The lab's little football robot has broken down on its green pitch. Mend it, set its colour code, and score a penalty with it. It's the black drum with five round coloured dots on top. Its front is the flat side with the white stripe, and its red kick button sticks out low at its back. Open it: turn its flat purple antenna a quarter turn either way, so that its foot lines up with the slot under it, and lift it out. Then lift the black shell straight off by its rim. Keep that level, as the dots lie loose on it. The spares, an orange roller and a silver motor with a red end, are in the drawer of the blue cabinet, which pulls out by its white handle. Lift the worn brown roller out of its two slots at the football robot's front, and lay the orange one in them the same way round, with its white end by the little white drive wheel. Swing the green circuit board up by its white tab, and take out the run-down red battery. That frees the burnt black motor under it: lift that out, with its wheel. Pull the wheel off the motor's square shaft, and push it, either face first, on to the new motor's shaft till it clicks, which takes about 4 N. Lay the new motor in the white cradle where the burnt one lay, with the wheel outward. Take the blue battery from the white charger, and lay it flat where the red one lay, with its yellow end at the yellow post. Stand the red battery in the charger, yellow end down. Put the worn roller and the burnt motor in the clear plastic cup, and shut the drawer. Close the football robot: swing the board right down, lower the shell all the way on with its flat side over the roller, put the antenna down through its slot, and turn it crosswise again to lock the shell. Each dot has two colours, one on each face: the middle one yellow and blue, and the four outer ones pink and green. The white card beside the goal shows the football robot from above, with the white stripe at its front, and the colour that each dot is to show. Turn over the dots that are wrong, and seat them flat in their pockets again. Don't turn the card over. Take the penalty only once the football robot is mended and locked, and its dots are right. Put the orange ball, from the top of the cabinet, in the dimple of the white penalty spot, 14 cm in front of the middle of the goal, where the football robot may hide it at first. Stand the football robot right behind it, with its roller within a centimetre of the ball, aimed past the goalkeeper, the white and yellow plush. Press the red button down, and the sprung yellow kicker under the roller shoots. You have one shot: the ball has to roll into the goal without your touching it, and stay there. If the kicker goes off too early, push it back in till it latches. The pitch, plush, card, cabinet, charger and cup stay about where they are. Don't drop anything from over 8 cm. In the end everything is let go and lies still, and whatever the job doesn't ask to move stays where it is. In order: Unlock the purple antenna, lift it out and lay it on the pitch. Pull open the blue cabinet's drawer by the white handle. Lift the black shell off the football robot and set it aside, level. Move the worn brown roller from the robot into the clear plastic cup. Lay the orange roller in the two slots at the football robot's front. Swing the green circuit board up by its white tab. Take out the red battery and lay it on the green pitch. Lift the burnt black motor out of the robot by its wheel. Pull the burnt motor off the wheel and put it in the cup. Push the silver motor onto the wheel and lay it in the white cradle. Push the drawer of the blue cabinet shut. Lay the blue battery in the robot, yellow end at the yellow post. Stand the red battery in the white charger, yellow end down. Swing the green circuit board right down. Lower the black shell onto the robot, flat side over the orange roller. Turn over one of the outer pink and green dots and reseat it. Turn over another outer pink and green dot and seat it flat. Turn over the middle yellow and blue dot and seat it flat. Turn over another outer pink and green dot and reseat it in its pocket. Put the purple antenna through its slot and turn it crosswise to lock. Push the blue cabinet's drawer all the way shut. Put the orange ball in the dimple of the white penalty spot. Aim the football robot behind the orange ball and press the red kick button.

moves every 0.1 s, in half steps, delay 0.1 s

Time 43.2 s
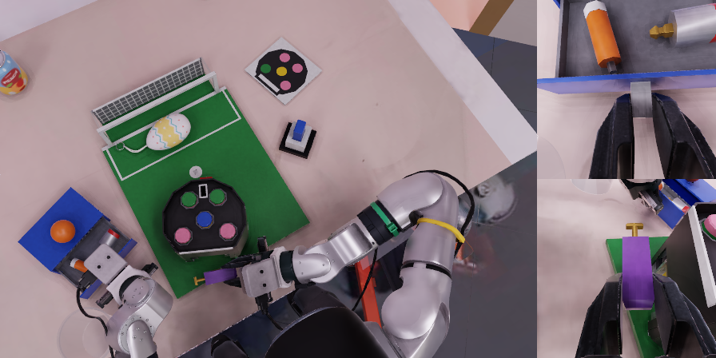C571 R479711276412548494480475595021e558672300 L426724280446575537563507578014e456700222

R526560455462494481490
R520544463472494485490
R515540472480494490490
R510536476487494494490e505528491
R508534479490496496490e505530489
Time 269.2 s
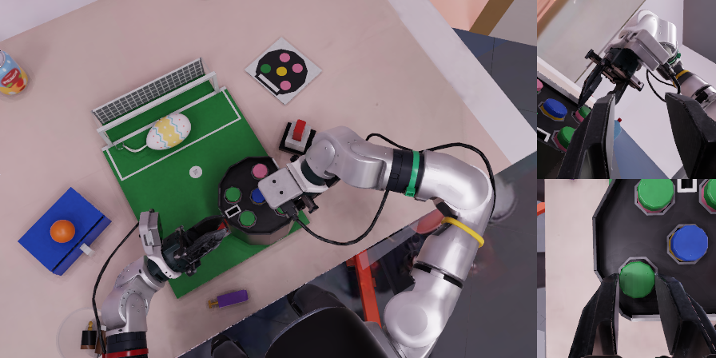C571 R505703305462590477450502587026e565655298 L481685294582465545511433427035e449692227

R499508502
R500512500
R500518500
R500514500
R500508500
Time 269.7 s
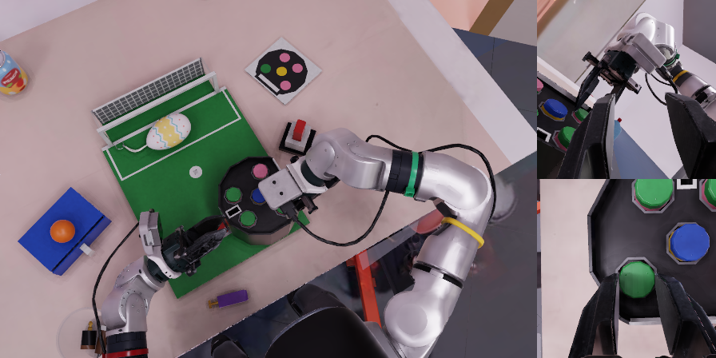C571 R505704306462590477451501587026e565655298 L481685294582465545511433427035e449692227

R500500500
hold
hold
hold
hold
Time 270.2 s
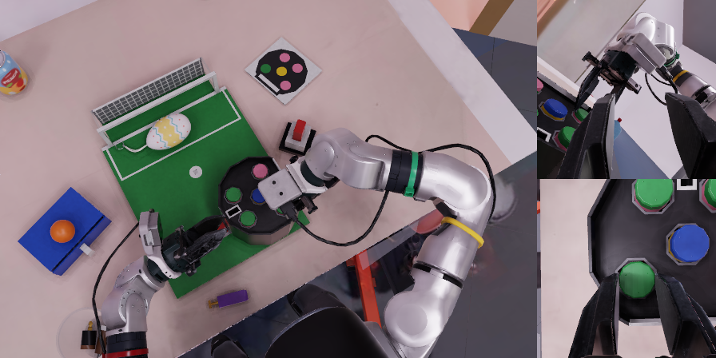C571 R505704306462590477450501587026e565655298 L481685294582465545511433427035e449692227

hold
hold
R500500500501500503514 L484484481
R500500500501500503508 L468466461
R500500500499500502506 L465458457
L484468473
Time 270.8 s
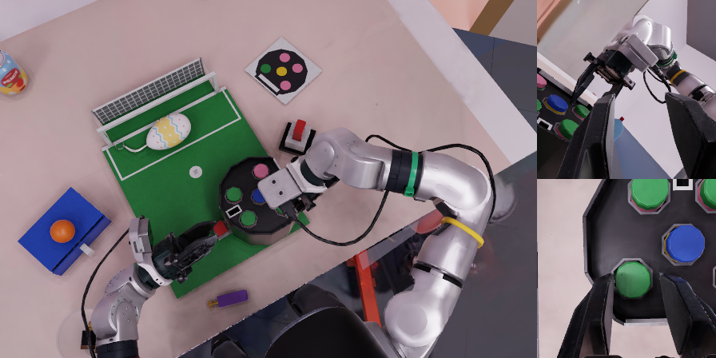C571 R505704306461590478451500587033e565655298 L477683290582467546514432428035e447690224

L497484489
R510478504 L500492496
R518456509 L501494498
R492442502 L501496498
R462444497 L501496498
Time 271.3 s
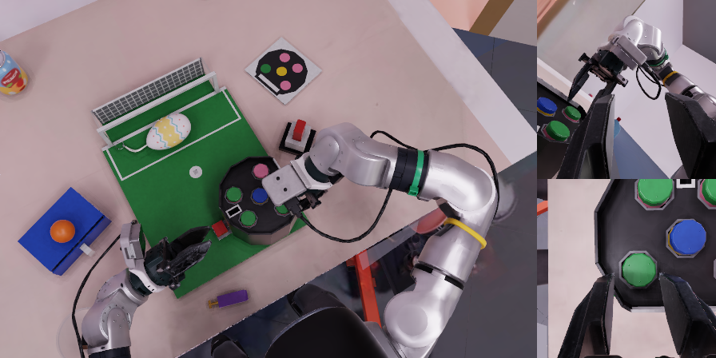C571 R507701306463590476450502587033e565654298 L476680288582466545512433427035e446688222

R451454491
R458480493500502500500
R464500494
R467508496
R473506498
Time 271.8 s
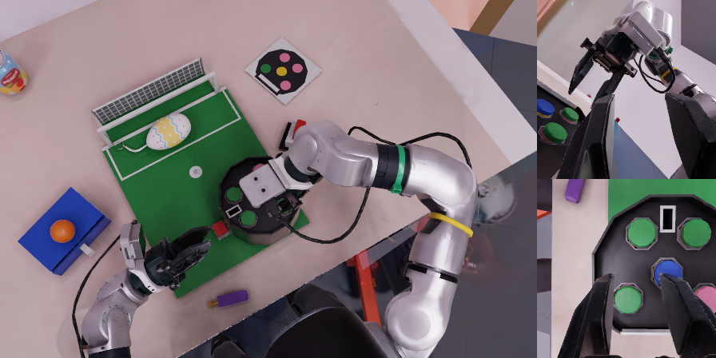C571 R498696304464590476449502586033e558652300 L476679288582465545511433427035e446688222

R478506498
R481506500
R481504500
R483502501500502500500
R482502498
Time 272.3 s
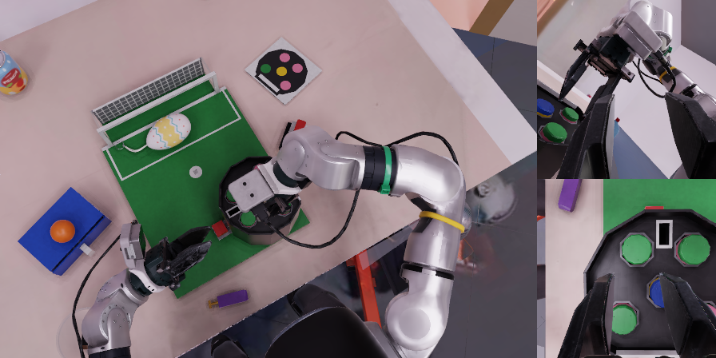C571 R494698303464590476449502586033e555653301 L476679288582465545511433427035e446688222

R486502501
R491500504
R495498504
R496496502
R496498502
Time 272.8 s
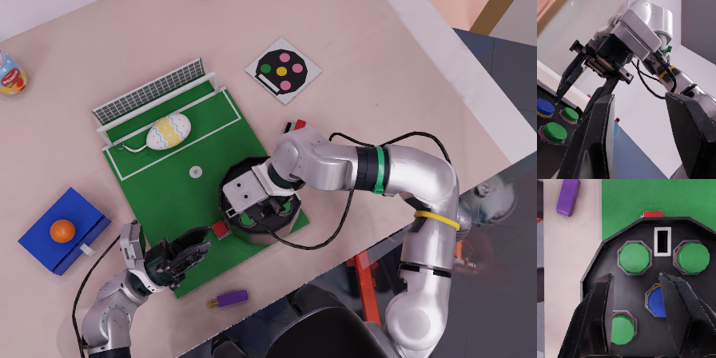C571 R493699303464590476450503586033e553654301 L476679288582465545511433427035e446688222

R496498502
R496496502
R497496501
R497496501
hold
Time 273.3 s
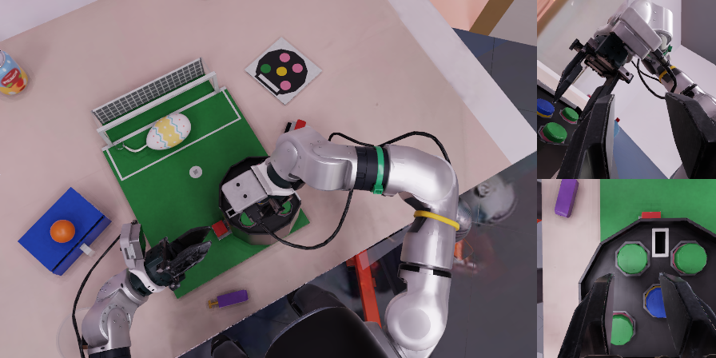C571 R492699303464590477450502587033e552654301 L476679288582465545511433427035e446688222

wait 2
R498510496
R494518491
R493524489
R495516492
R496512495
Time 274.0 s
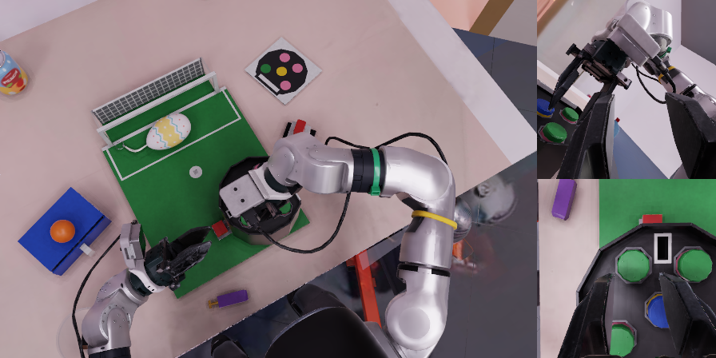C571 R491701302463590477450502587033e552655301 L476679288582465545511433427035e446688222

R496514495
R496516495
R497516493
R495516492
R497514493
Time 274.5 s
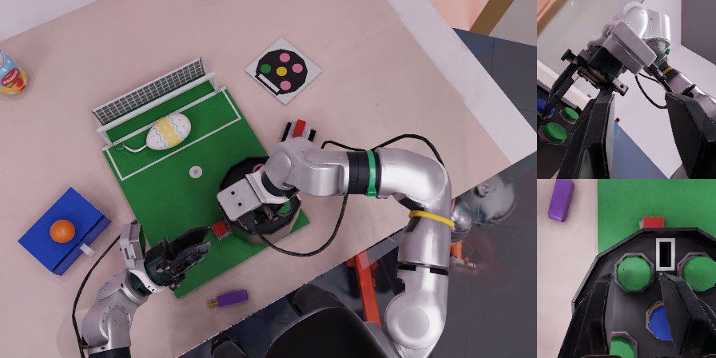C571 R490703301463590477450502587033e551656302 L476679288582465545511433427035e446688222

R498508496
R501506498
R501504498
R503504499
R503504499498500499467
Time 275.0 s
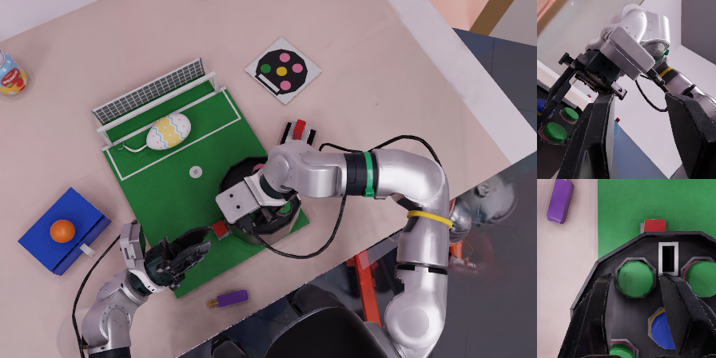C571 R489704301463590477450502587033e550657302 L476679288582465545511433427035e446688222

R503502499498500499467
R500502500500500500475
R500502500500500500475
R500502500500500500475
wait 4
R500476500499500502490
R501450498498500503490
R502436501496500521490
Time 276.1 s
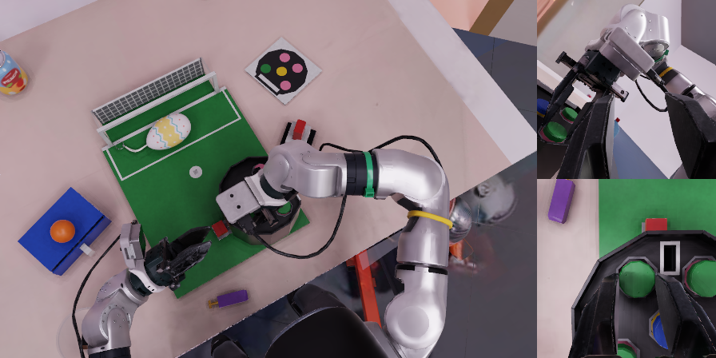C571 R490703300464590476450502586026e551657301 L476679288582465545511433427036e446688222

R499434502496500537490
R498440496494498548490
R492442490495496551490
R491446492496494552490
R491446492496494552490
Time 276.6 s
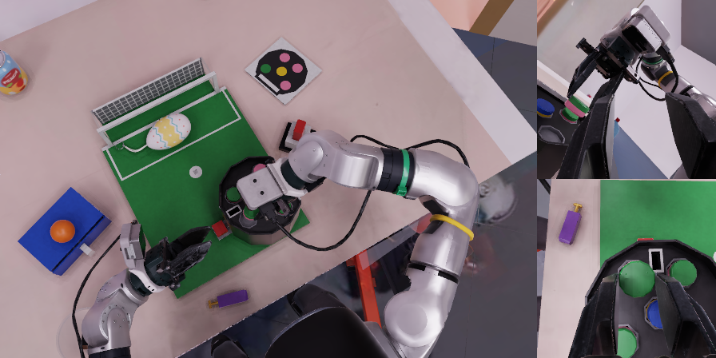C571 R491694301442577473452495588026e562657299 L476679288582465545511433427036e446688222

R493450493496494552490
R494452494495496553490
R494454494497496555490
R494454494497496555490
R495454497498496553490
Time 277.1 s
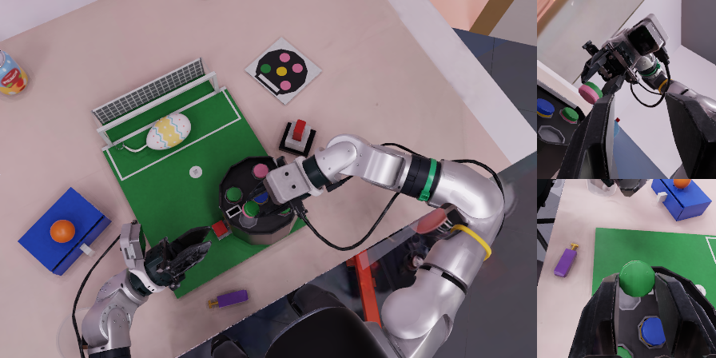C571 R491688300420551468455485588026e571661295 L476679288582465545511433427036e446688222

R497456498498498553490
R499458502498500553490
R500458500497498555490
R502460501497498555490e500552496
R503464502497500555490e497558493
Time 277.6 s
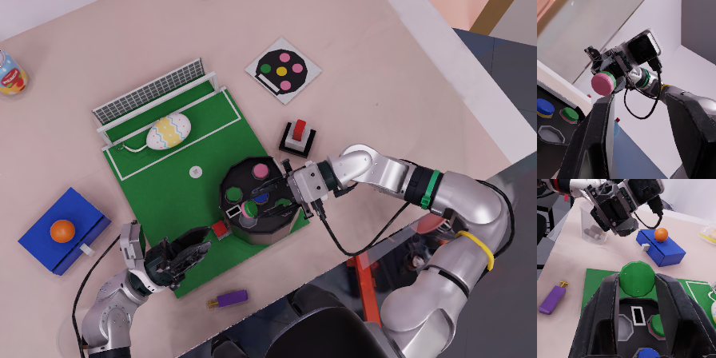C571 R491683300408518466462475589026e574669293 L476679288582465545511433427036e446688222

R505468503499500551490
R506470501502500550490
R508480502499500547490 L517504515
R509486501499500539490 L531508526
R508490502501500533490 L539508531
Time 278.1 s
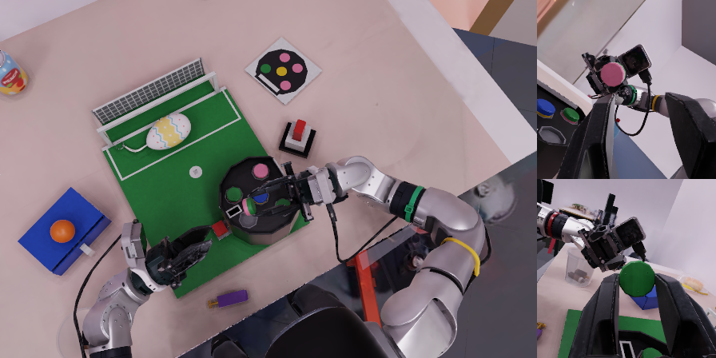C571 R492680300408483466473468591026e571682292 L477680289582465545511433427036e447689222

R506490501501500522490 L527508521
R505490503500500519490 L523506519
R506492501499500516490 L522506518
R504494500497500517490 L522506518
R506494501499500513490 L518506516
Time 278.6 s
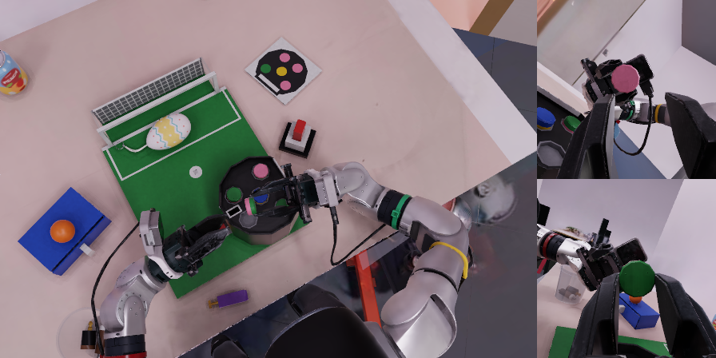C571 R493680300411469466478464591026e568688290 L483681293582465545511433427036e449691226

R504492500499500513490 L517506515
R504492500500500512490 L516504512
R504492500500500512490 L516504512
R503494502500500512490 L516504512
R502494501499500509490 L514502511
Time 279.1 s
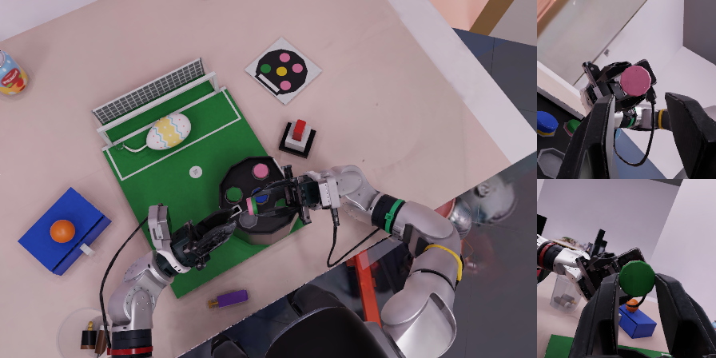C571 R493680300414462466481464591026e566691289 L486682296582465545511433427036e450692228

R502494501499500506490 L509502505
R503492499 L505502503
R503492499 L505500503
R503492499 L505502503
R501494498 L506500501
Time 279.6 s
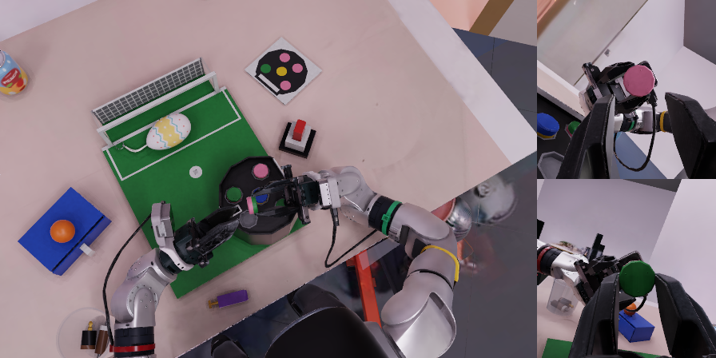C571 R493679300415459467482464591026e564692289 L486682297582465545512433427036e450693229

R501496498
hold
hold
hold
hold
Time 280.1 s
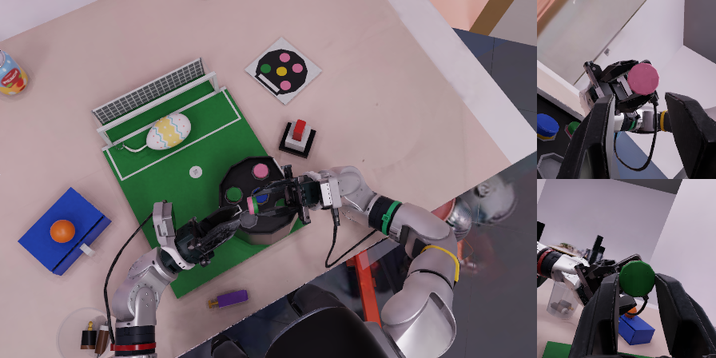C571 R493679300415459467482464591026e565692289 L487682297582465545512433427036e451693230

L516490505
L529482511500502500500
L529480511
L521486508
L515492507
L511494505
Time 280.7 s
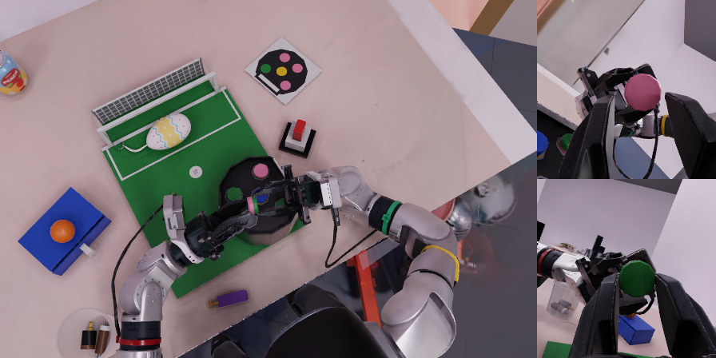C571 R493679300415459467482464591026e565692289 L491680299583466545512433427036e452693232

L506494501
L503496499
hold
hold
L501498498498502499464
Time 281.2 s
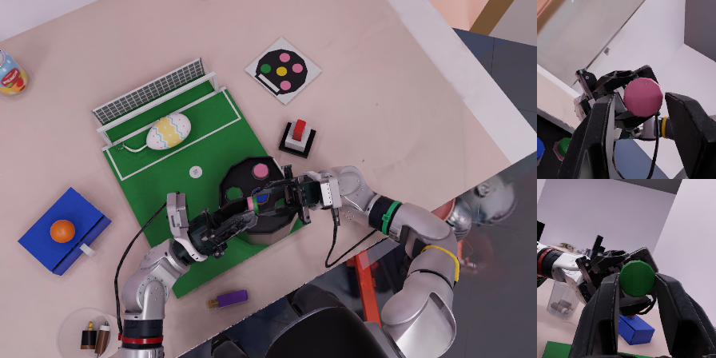C571 R493679300415459467482464591026e565692289 L493679299583466545512433427036e452693232

L501498498498502499464
L500500500498500499475
L498500499498500499475
L498500499500500500475
hold
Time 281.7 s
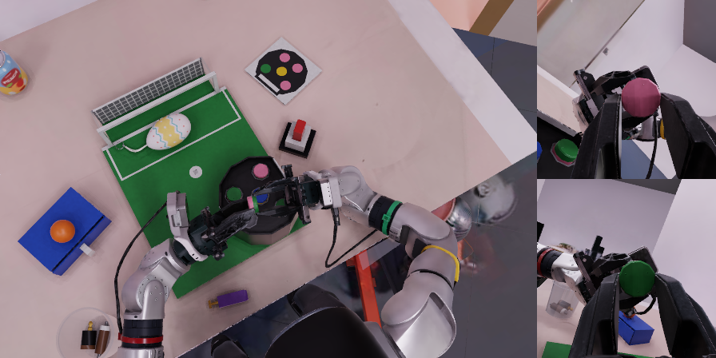C571 R494679300415458467482464591026e565692289 L493679299583466544511433427026e452693233

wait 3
R500502500500500500514
R500502500500500500512
R500500500500500500510
hold
hold
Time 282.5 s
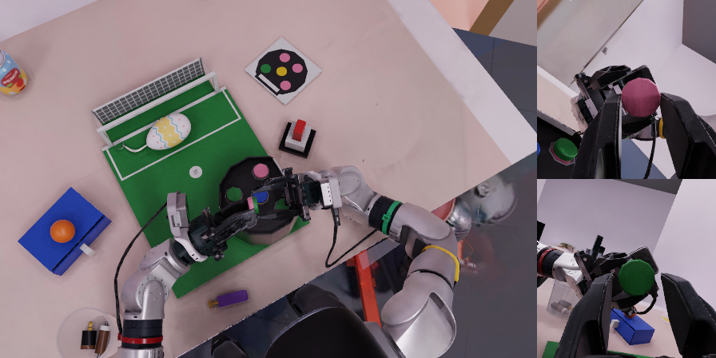C571 R494679300415459467482463591036e565692289 L493679299583466544511433427026e452693233

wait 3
R516510508
R532518513
R546522521
R549522523
R550522526
R550524526
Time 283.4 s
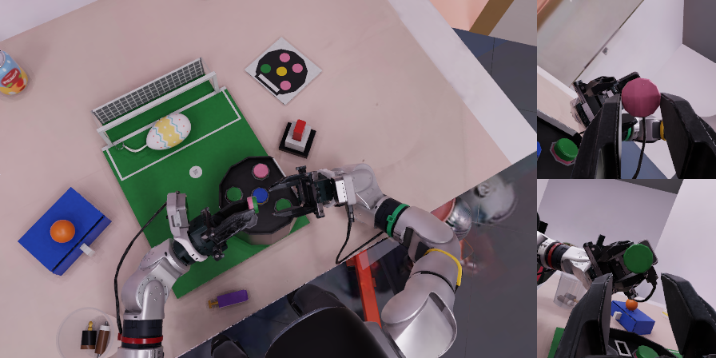C571 R501683302415459466481463591036e566693287 L493679299583466544511433427026e452692233

R532516517 L502508501499504516490
R515508509 L501514503499506532490
R505502503 L502522501499510544490
L502524501498510546490
L502526501499510547490
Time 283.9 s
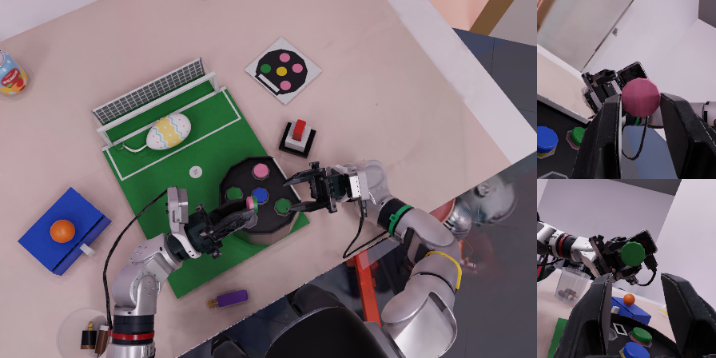C571 R506685305416458466482463591036e566694287 L492681300589481541521436426026e449688234

L500526500499510547490
L499526502498510546490
L499526502497508547490
L498526503497508547490
L497526501498508548490
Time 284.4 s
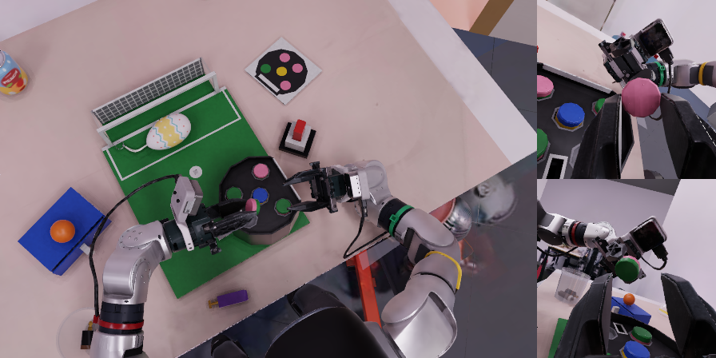C571 R506685305416458467482463591036e566694286 L492685300593514534536446424026e447679239

L497524501499508547490
L496524500499508547490
L496524502499508547490
L495524504498508548490
L493524503498508548490
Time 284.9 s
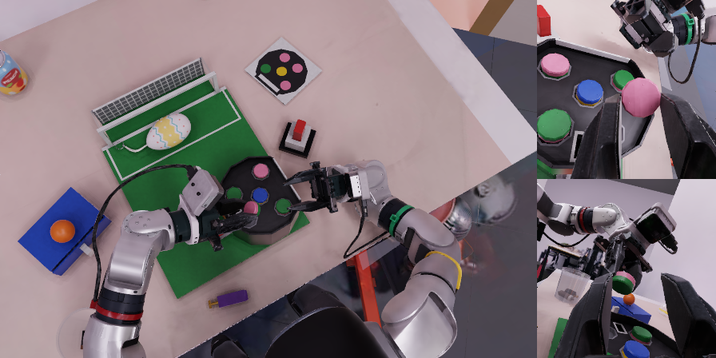C571 R506685305416458467482463591036e566694286 L492689300585545529547462421026e447671243

L496524502498508548490
L496524502498508548490
L495524504501508548490
L492524505501508548490
L492522505501508548490
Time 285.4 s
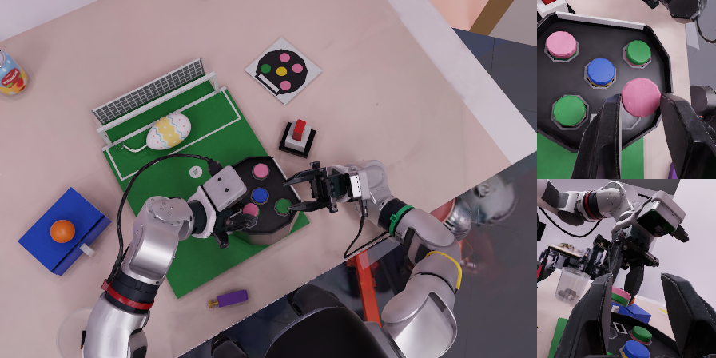C571 R506685305416458467482463591036e566694286 L492694300566572523551479417026e449663247

L492516505501504533490
L492516505501504533490
L491516506500504538490
L494510506502504532490
L492506505501500517490
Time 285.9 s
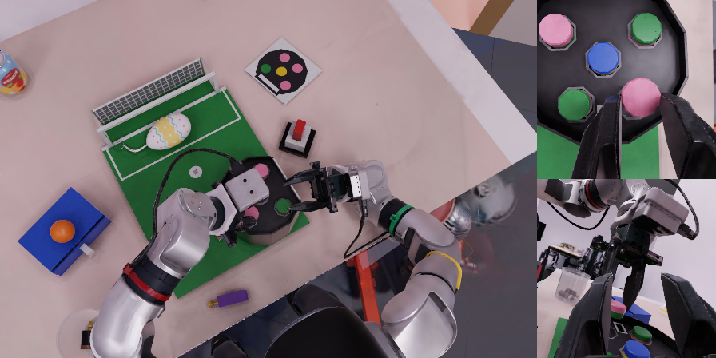C571 R506685305416458467482464591036e566694286 L492697300546587519549493413026e453658251

L492500505501498506490
L496496507
L496496507
L498496508
L499496506
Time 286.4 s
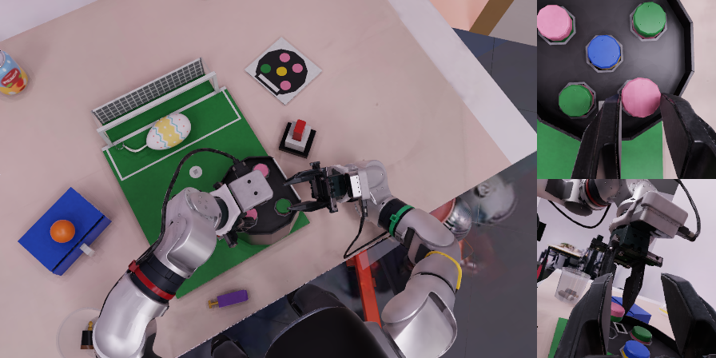C571 R506685305416458467482464591036e566694286 L491698300542589519550495413026e454657252

L498498503
hold
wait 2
L498506499500498500490
L497512498
L496516495503496499490
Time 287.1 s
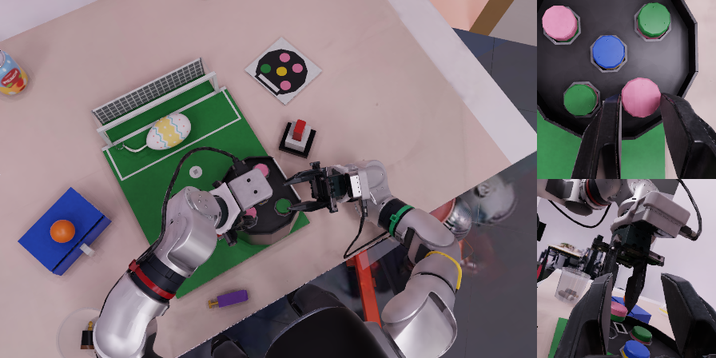C571 R506685305416458467482464591036e566694286 L491698301541589520551496414026e454657252

L499512494
L500510496
L502512497
L500516496
L502510497
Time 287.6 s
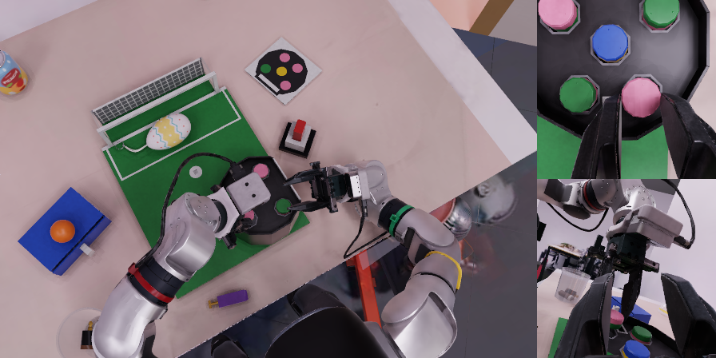C571 R506685305416458467482464591036e566694286 L490701301540589522552497415026e453659252

L501504498
hold
hold
hold
hold
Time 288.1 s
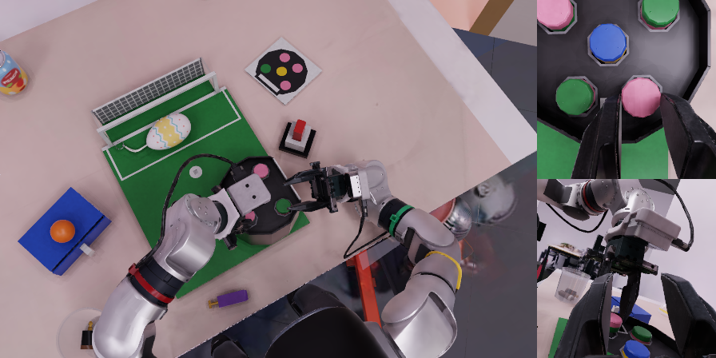C571 R506685305416458467482464591036e566694286 L490702301541589522552497415026e453660251

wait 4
L502500497
L506500494
L505500496
hold
L502504501
L502510501
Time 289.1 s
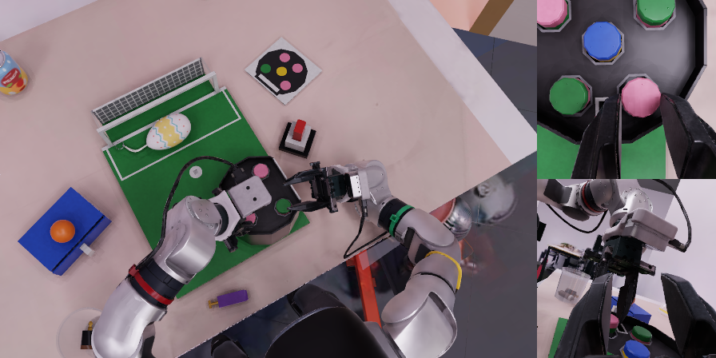C571 R506685305416458467482464591036e566694286 L490702300541589521552497415026e452660251

L502508501
L502510501
L503514499
L503512499
L501508498
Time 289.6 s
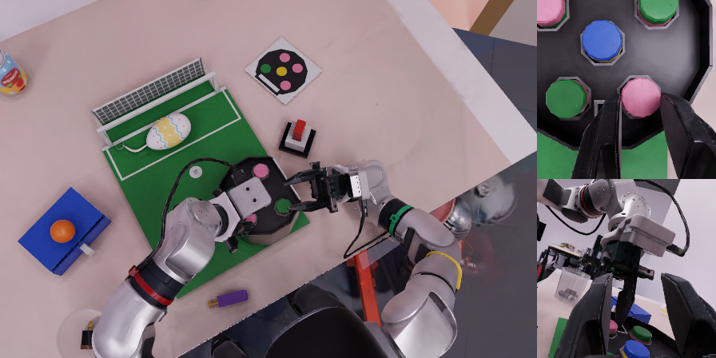C571 R506685305416458467482464591036e566694286 L490704300542588522552497415026e452661251

L500500500
L500500500500500500490
hold
hold
L500500500500500500514
L500500500500500500508
L500502500500500500506
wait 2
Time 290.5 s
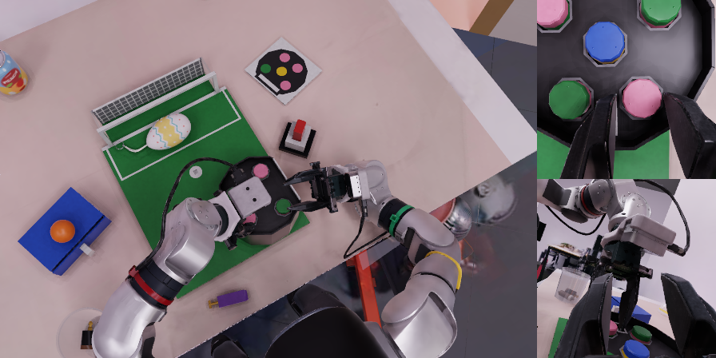C571 R506685305416458467482464591036e566694286 L490704300542588523552498415033e452661251

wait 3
L490478494
L481454488500498500500
L492436509500484500500
L516430536500472500500
L523460542498470499500
L511488532498474499500
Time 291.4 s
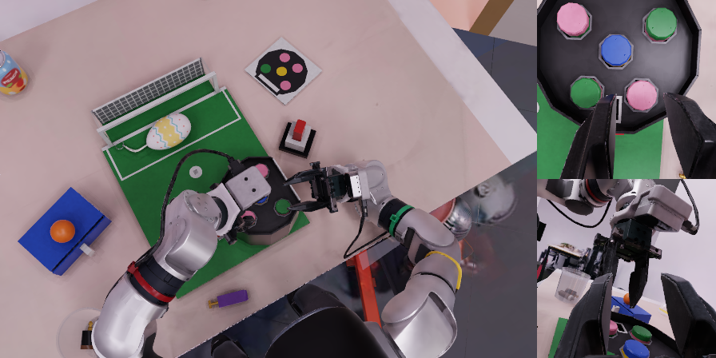C571 R506685305416458467482464591036e566694286 L490695302538589525559497419033e454657252

L504504524499482497500
L506504520501488498500
L507504519503490499500
L507504516503490499500
L507504516503490499500
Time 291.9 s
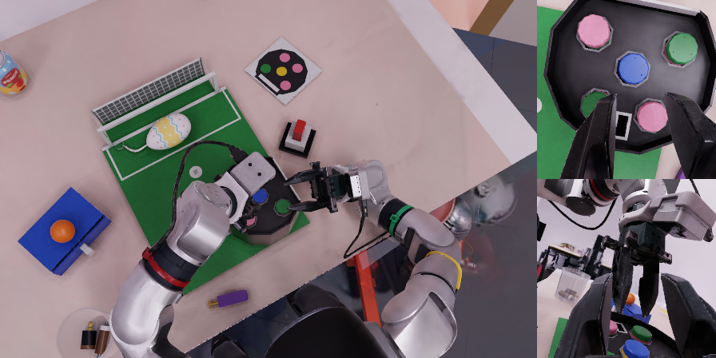C571 R506685305416458467482464591036e566694286 L492697306535589528568496427033e459657257

L507502516501492498500
L506500513501494498500e509488505
L504498509e504486500
L504496505
L501494506
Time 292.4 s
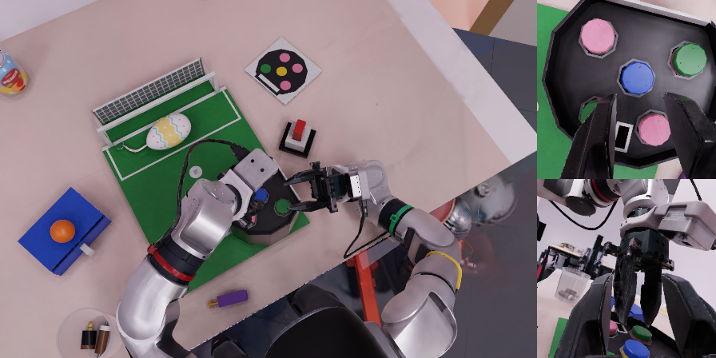C571 R506685305416458467482464591036e566694286 L493698308534590529571495430033e460658258

L499490506
L499490506
L500490504
L500492504
L501494503
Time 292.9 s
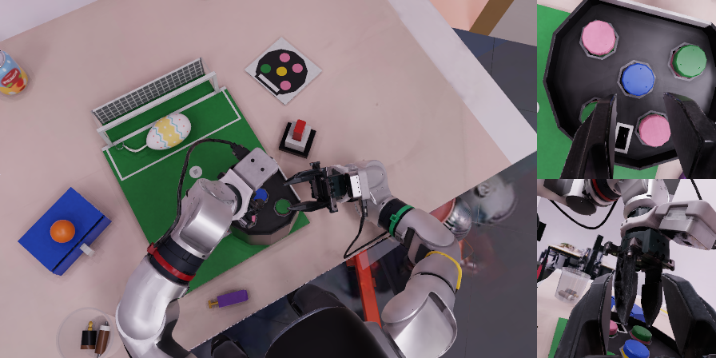C571 R506685305416458467482464591036e566694286 L493698308534589529572495430033e461657258

L501496503
hold
hold
L503510502501500503500
L507520504
L509524505502500504500
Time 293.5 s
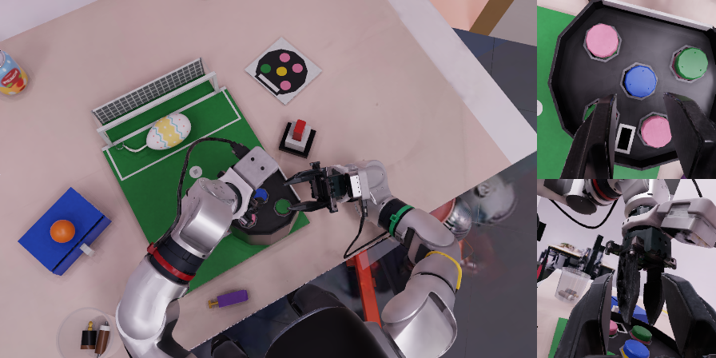C571 R506685305416458467482464591036e566694286 L493698309533589530572497431033e461657258

L508518502
L506514501
L509514501
L511514502
L511514505
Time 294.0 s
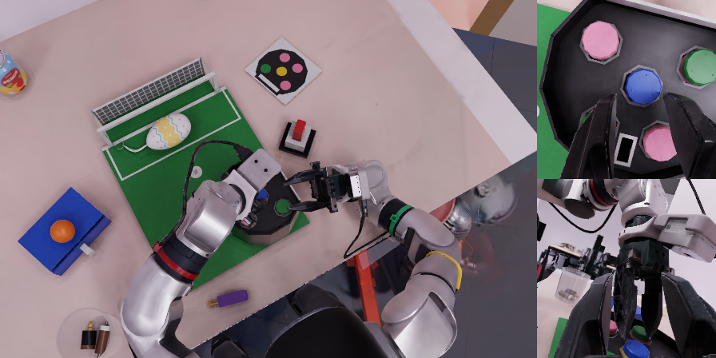C571 R506685305416458467482464591036e566694286 L494701310532589531572498431033e461659259

L509516505
L504516505e503498502
L501512503e502496501
L502508497
L501504498
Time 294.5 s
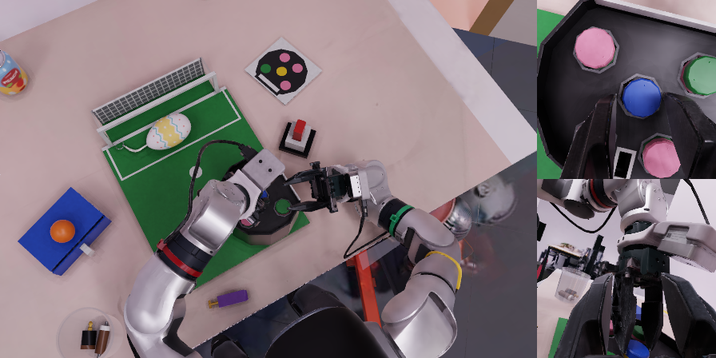C571 R506685305416458467482464591036e566694286 L495703311532589531572498430033e462660259

hold
L500502500499500502467
L500502500499500502467
L500502500500500500475
L501502498500500500475
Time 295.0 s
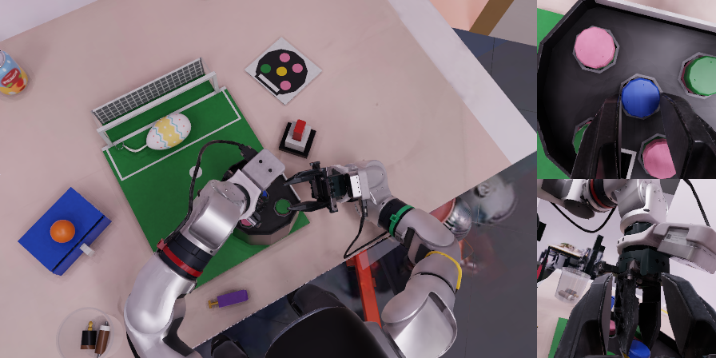C571 R506685305416458467482464591036e566694286 L495704311532589531572498431026e462660259

L501502498500500500475
hold
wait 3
L501476498499500497490
L499452497500500496490
L500438496503500480490
